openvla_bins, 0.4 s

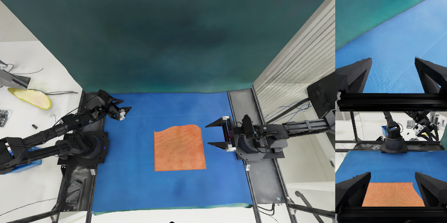R 190 103 685, -100 7 6, -4 -92 40, 69. L -237 -37 862, 61 -33 72, 75 54 -39, 65. Camera 944, -2 -40 -92

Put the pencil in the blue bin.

128 128 128 128 128 128 255 99 113 151 110 105 102 234
